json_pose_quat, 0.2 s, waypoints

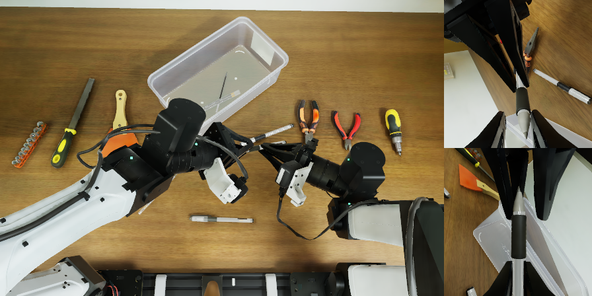R 268 -99 142, 46 88 -12, 62 -22 75, 10. L 262 -51 170, 32 -78 -53, -25 47 -85, 20. Camera 39 -1 747, 36 -1 -93, 1 -100 1
{"right": {"position": [0.268, -0.099, 0.142], "rotation": [0.078, -0.420, -0.619, -0.659], "gripper": 0.010}, "left": {"position": [0.262, -0.051, 0.170], "rotation": [0.081, -0.195, 0.853, -0.477], "gripper": 0.020}}

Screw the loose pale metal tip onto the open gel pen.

{"right": {"position": [0.274, -0.104, 0.141], "rotation": [0.064, -0.430, -0.615, -0.658], "gripper": 0.000}, "left": {"position": [0.261, -0.051, 0.169], "rotation": [0.081, -0.191, 0.854, -0.478]}}
